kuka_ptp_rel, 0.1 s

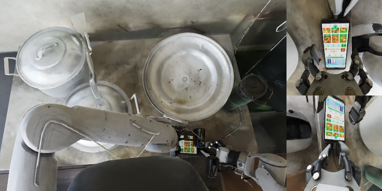R joints -160 -39 138 -132 -97 -41 -22, 221 -267 17, 39 68 -62, 89 -12 44, 19. L joints 156 97 -150 -98 -11 -1 -31, 244 -171 16, -5 -42 -91, -99 14 -1, 103. Camera 190 -16 837, 32 -2 -95, -7 -100 0

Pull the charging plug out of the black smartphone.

R: PTP_REL {A1 0.18, A2 0.27, A3 -0.24, A4 0.20, A5 0.04, A6 0.12, A7 0.10}
R: GRIP(14.7)
L: GRIP(103.5)
